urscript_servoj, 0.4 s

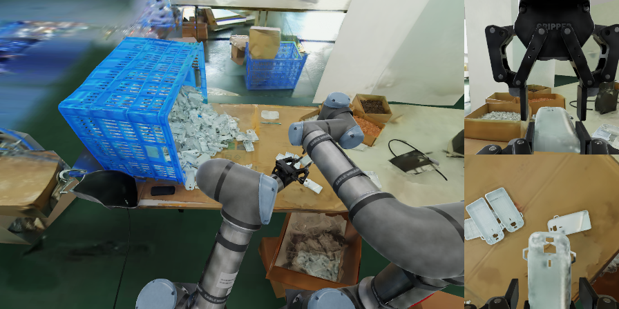R joints -80 -100 -96 -73 90 60, 565 -285 213, 0 1 -100, -77 -64 0, 63. L joints -113 -137 -110 68 63 0, 543 -260 203, 64 -77 1, -77 -64 0, 44. Camera -61 47 982, 63 1 -78, 5 -100 2
servoj([-1.3934, -1.7441, -1.6840, -1.2817, 1.5759, 1.0472]) # right
rq_move(73) # right
servoj([-1.9747, -2.3933, -1.9276, 1.1805, 1.1069, -0.0049]) # left
rq_move(127) # left

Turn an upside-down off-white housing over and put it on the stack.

servoj([-1.3921, -1.7266, -1.5946, -1.3973, 1.5733, 1.0485]) # right
rq_move(68) # right
servoj([-1.9741, -2.3933, -1.9268, 1.1778, 1.1044, 0.4910]) # left
rq_move(246) # left
